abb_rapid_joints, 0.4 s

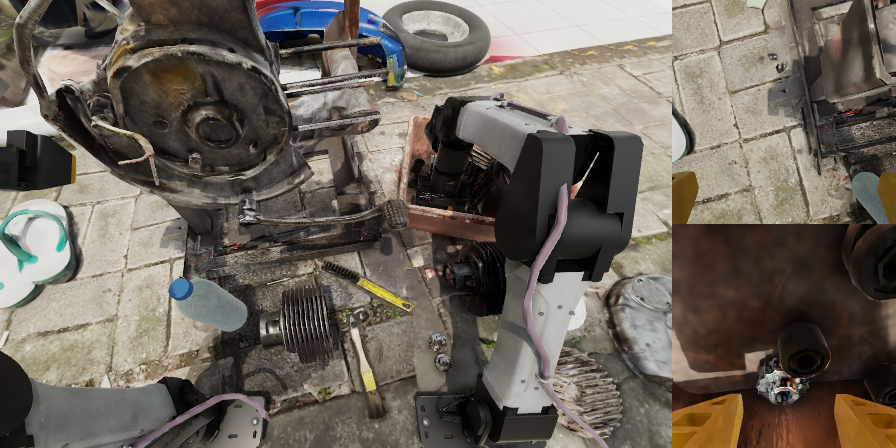R joints 2 130 105 -77 3 17, 388 -224 40, -21 -6 -98, -24 -97 11, 47. L joints 40 92 113 -90 19 37, 282 393 312, 48 -2 -88, -2 -100 2, 94. Camera 53 3 565, 51 1 -86, 0 -100 -1
T_ROB_R: MoveAbsJ [1.8,130.2,105.4,-77.4,3.3,16.8], vmax, fine, tool0;
T_ROB_R: g_MoveTo 46.5;
T_ROB_L: MoveAbsJ [39.5,91.5,113.2,-89.7,19.0,36.8], vmax, fine, tool0;
T_ROB_L: g_MoveTo 94.0;

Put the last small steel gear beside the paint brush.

T_ROB_R: MoveAbsJ [1.8,131.3,102.3,-74.5,3.1,17.2], vmax, fine, tool0;
T_ROB_R: g_MoveTo 46.8;
